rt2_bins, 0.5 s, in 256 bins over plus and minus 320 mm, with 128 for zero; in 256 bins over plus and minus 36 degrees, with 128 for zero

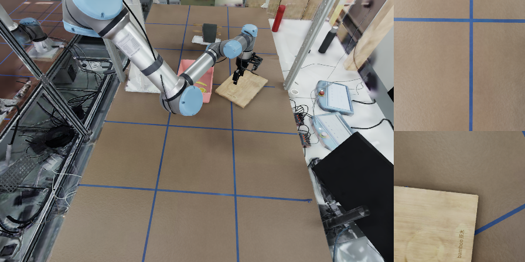R 615 -157 179, 0 0 -100, -48 -88 0, 87. L 388 827 238, 2 -3 -100, 0 -100 3, 87. Camera 415 -1124 1006, -3 57 -82, 100 6 1

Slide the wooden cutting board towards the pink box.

1 128 128 128 128 128 128 0 128 128 128 128 128 128 1
